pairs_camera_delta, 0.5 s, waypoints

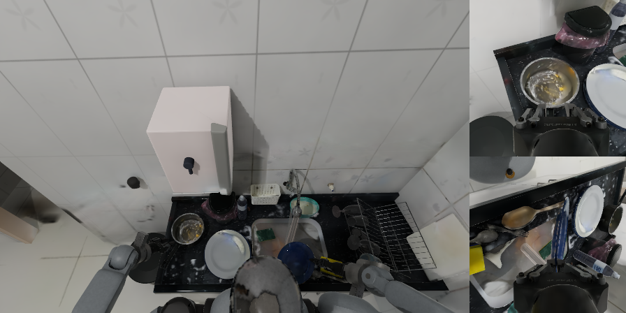R 351 476 1034, -52 14 84, -76 -52 -39, 4. L -323 426 1138, 35 11 93, 89 25 -37, 35. Camera 1305, -3 -65 -76

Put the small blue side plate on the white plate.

R: position x=-183 y=+13 z=+88 rotation rx=+3.1 ry=-18.4 rz=+4.4 grip=-4 | L: position x=+0 y=+0 z=+0 grip=+1
